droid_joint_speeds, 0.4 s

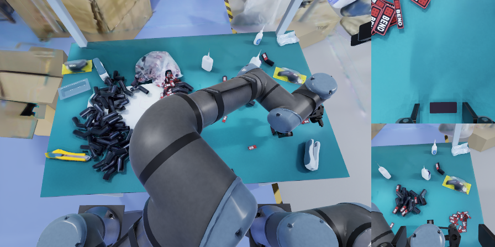R joints -82 -60 -105 -77 86 5, 395 -395 462, 49 1 -87, 3 -100 1, 88. L joints -141 -137 -70 -63 90 34, 375 -375 17, -1 -1 -100, -100 -8 1, 54. Camera 82 -2 761, 39 0 -92, -1 -100 0

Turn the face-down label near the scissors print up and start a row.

[0.00, 0.00, 0.00, 0.00, 0.00, 0.00, 0.00, 0.00, -0.01, -0.01, 0.03, 0.00, 0.01, 0.46]
